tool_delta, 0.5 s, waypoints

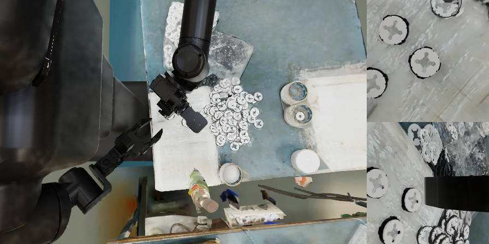R -112 784 57, 60 51 61, 71 0 -70, 52. L -36 740 118, 0 100 -1, -70 -1 -71, 49. Camera 837, 0 100 9, 100 0 0

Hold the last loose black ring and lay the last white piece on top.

R496502481499501500501 L509492484500500500499
